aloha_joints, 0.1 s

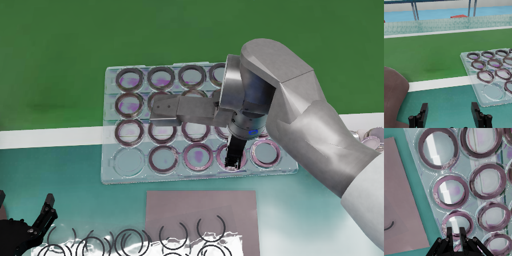R joints 76 8 -95 -41 14 44 66, 550 -90 34, 2 3 -100, 97 -25 1, 11. L joints 23 17 2 -119 -13 23 3, 462 249 115, 95 -11 -31, -12 -99 -2, 70. Camera 293 -7 705, 43 -2 -90, -5 -100 -1
[0.398, 0.297, 0.035, -2.082, -0.235, 0.403, 0.052, 1.00, 1.331, 0.137, -1.664, -0.707, 0.239, 0.763, 1.151, 0.16]

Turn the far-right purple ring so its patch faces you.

[0.398, 0.297, 0.035, -2.082, -0.235, 0.403, 0.052, 1.00, 1.377, 0.216, -1.708, -0.775, 0.266, 0.749, 1.156, 0.16]
